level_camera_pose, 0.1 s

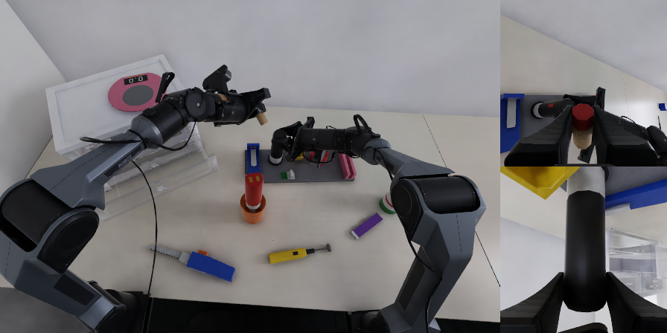R 93 571 459, -77 48 43, -48 0 -88, 41. L 20 441 443, 61 58 54, 73 -68 -8, 19. Camera 709, 1 85 53, 100 -1 0
R523643365423548543452500412041 L505610361561558554573432492019

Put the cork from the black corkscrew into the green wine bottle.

R523643365423548543452500412054 L505610357562554557567426497000
